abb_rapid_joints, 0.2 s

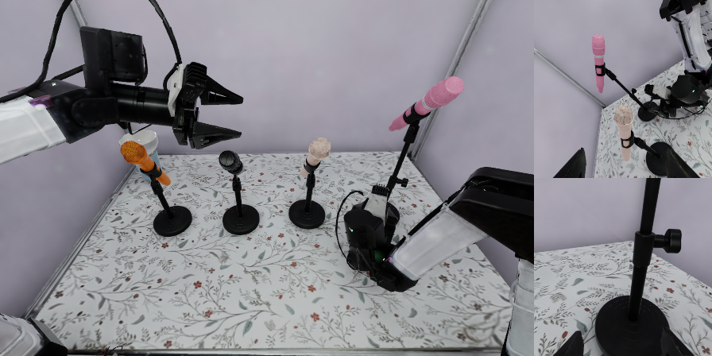R joints 45 113 34 58 72 15, 357 -270 94, 87 -48 -10, -47 -88 9, 60. L joints -30 87 88 -18 52 52, 291 74 397, 11 -98 -19, -79 3 -61, 61. Camera -91 9 579, 77 2 -64, 2 -100 -1
T_ROB_R: MoveAbsJ [44.8,112.9,34.1,57.8,72.1,14.9], vmax, fine, tool0;
T_ROB_R: g_MoveTo 59.6;
T_ROB_L: MoveAbsJ [-29.9,87.0,87.6,-18.3,51.8,51.6], vmax, fine, tool0;
T_ROB_L: g_MoveTo 60.7;

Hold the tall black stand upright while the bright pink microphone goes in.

T_ROB_R: MoveAbsJ [45.4,110.8,34.9,54.8,74.1,16.9], vmax, fine, tool0;
T_ROB_R: g_MoveTo 60.4;
T_ROB_L: g_MoveTo 59.7;
